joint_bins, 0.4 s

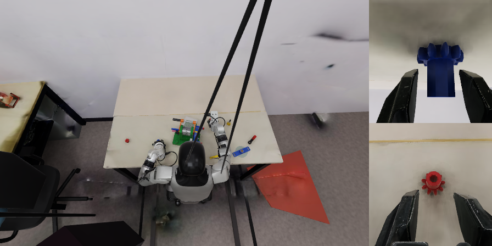R joints -53 -27 13 24 49 56 -21, 442 -157 53, 71 4 -70, 5 -100 0, 33. L joints -5 43 -2 -27 97 -46 -61, 282 230 26, 67 21 -71, -30 95 0, 37. Camera -179 24 1119, 49 2 -87, 1 -100 -1

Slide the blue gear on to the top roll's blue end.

128 128 128 128 128 128 128 101 126 134 119 133 128 139 132 0
